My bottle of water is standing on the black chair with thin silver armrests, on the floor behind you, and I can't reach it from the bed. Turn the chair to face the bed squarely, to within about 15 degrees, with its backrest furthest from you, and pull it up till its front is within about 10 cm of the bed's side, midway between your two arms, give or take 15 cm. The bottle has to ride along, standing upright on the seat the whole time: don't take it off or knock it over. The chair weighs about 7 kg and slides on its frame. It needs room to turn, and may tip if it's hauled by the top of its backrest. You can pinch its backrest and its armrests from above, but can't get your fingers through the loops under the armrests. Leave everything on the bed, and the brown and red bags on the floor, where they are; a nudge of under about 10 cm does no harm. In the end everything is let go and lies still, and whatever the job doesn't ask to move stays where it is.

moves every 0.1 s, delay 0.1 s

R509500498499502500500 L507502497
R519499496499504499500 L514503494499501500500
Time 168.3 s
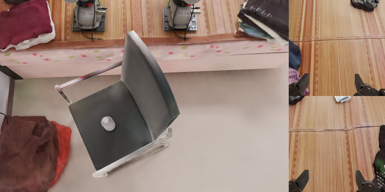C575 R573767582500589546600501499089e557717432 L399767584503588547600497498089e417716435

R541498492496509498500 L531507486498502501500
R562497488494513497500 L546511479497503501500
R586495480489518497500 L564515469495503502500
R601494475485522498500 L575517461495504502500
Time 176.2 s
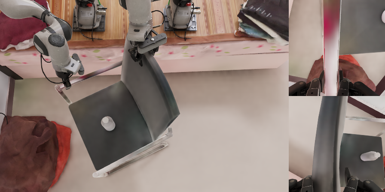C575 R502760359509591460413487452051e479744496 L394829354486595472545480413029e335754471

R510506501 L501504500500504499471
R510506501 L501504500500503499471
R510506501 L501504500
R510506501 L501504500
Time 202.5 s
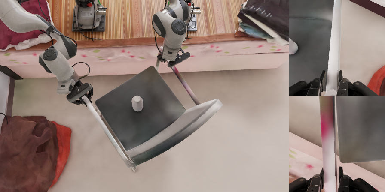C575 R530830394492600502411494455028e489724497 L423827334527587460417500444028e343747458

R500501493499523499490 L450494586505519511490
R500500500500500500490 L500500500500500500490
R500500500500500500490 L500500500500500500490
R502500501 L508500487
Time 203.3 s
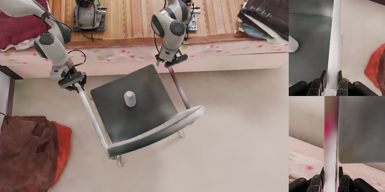C575 R528830393492600502409493460028e489724496 L415827347522589461411501454027e340740470

R502499501500500500540 L509500483498498500490
R502498501500500500540 L500497492
R501497502500501500540 L491495501498499500490
R500493504501502500540 L484494512499501500490
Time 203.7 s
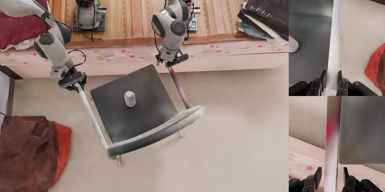C575 R529829392492600501410493458055e490724496 L415827347522589461411501454027e340740471

R500489504501502500535 L476493523499502500490
R500479505501503500526 L472493534501504501490
R499470507502503500516 L468493544502507502490
R498461508502503500507 L465494553504509504490
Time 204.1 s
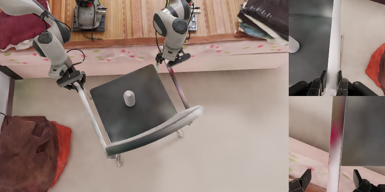C575 R531822391492600500410492457089e491722498 L413827352523589460410504457027e339740477

R498457509503503500500 L465495559506510506490
R498457509503503500500 L466496562507511508490
R499459509503503500500 L468497563509511509490
R499467510503503499500 L471497563510511509490
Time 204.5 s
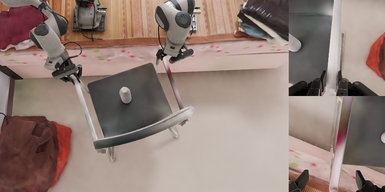C575 R532809391491600500410492457089e492720500 L407827364519591463407506465027e338737487

R499474510503503499500 L473498564511511509490
R498481510503503499500 L475499564512511509490
R498485510502503499500 L477500565513511509490e517471546
R498489510502503499500 L479501564513511509490e518473543
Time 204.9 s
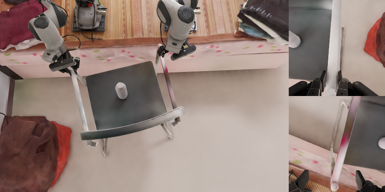C575 R533803391491600500410492457089e493719501 L403827375514594469404506473027e340732496

R498491511503503499500 L481501562513510509490
R497494511503503499500 L484502557512509508490
R497495511503503499500 L486502552511508507490
R496497510503503500500 L493503535509506506490
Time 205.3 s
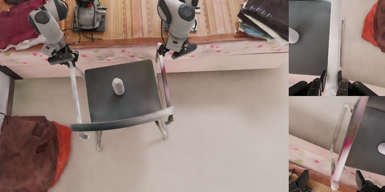C575 R533800391492600499410492457089e493719501 L400826385509597477402505481027e343727502

R496499510503503500500 L499504521507504506490
R496500510503503500500 L500504516506503505490
R496500510503503500500 L500504516506502505490
R496500510503503500500 L500504516505502504490
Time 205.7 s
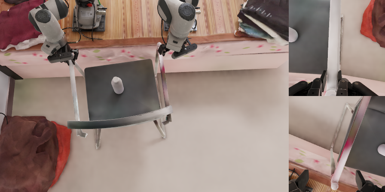C575 R533800392491600501410492457089e493719501 L400826387508597478402504482026e344725503

R497500508502503499500 L500504516505502504490
R498500505 L500504516505502504490
R499500503 L500504516505502504490
L500504516505502504490
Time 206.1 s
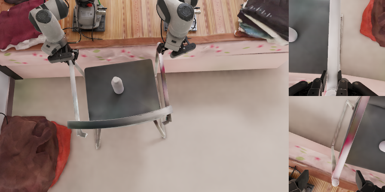C575 R532800393492600502409494458089e493720502 L400826387507597479402503483026e344725503

L500504516504501503490
R502501500 L500504516504501503490
L500504516504501503490
L500504516504501503490
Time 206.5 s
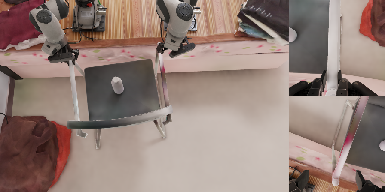C575 R532800393492600502409494459089e493720502 L400826387506598479401503483026e345725502

L500504516504501503490
L500504515504501503490
L500504516504501503490
L500504515504501503490
L500504515504501503490
L500504515504501503490
L500504515504501503490
L501503507501499501540
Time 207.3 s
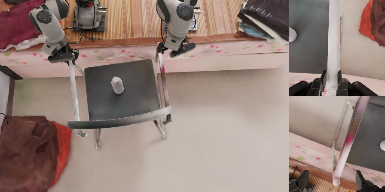C575 R533800394492600502409494459089e493720502 L400826387506598479401503483026e345725502

L503502499499498499540
L503500499499498499540
L503497497498498499540
L502487498497497500540
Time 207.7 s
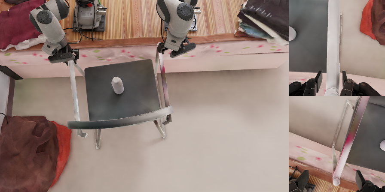C575 R533800394492600502409494459089e493720502 L399828388506598480401503484052e345725502

L502478499497497500537
L501458503497497500527
L499441507498498499518
L496433507497497499509
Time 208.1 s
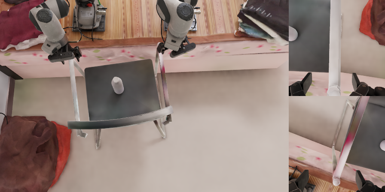C575 R533800394492600502409494459089e493720502 L401821388506598480401503484089e345724505

L494433506497497499500
L494444504497497499500
L496455502497497499500
L497467501497497499500
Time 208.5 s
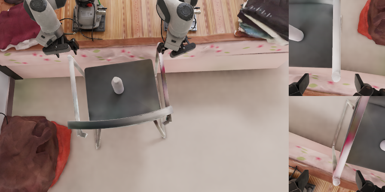C575 R533800394492600502409494459089e493720502 L400805390506598480401502484089e347724511

L497475500497497499500
L496482500497497499500
L495486500498497499500
L495488500498497499500
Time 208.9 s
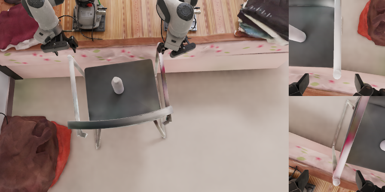C575 R533800393492600502409494459089e493720502 L400802390506598480401503484089e346725512

L495488500498497500500
L495488500497497500500
L496488500497497500500
L496490500497497499500
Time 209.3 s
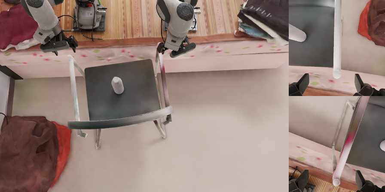C575 R533800393492600502409494459089e493720502 L400800390507598479402503482089e346726513

L497493500
L498497500
hold
hold
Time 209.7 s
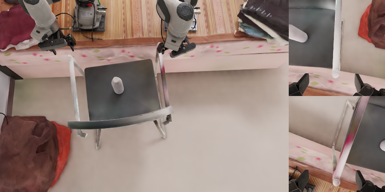C575 R533800393492600502409494459089e493720502 L399798390509597477402504481089e345728515

hold
L500502500
L500502500
L500502500
L500502500
L500502500
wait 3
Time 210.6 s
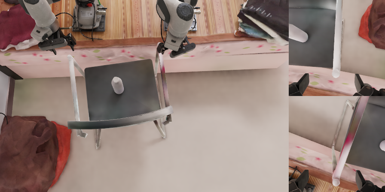C575 R533800393492600502409494459089e493720502 L399799390508597477402504480089e345728515

hold
hold
hold
hold
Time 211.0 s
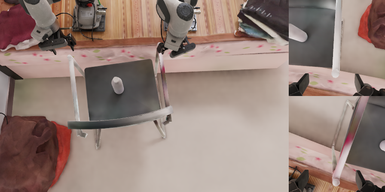C575 R533800393492600502409494459089e493720502 L399799390508597478402503480089e345728515

hold
hold
hold
hold
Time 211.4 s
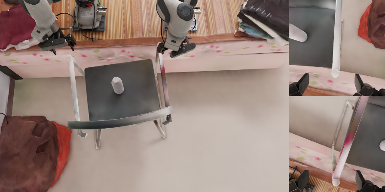C575 R532800393492600502409494459089e493720502 L399799390508597478402503480089e345728515

hold
hold
hold
hold
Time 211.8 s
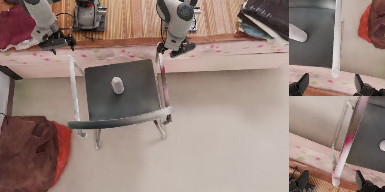C575 R532800393492600502409494459089e493720502 L399799390508597478402503480089e345728515

hold
hold
hold
hold
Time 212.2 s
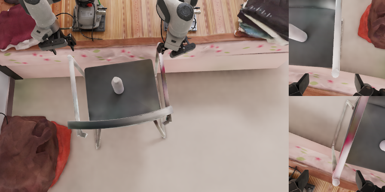C575 R532800393492600502409494459089e493720502 L399799390508597478402503481089e345728515

done
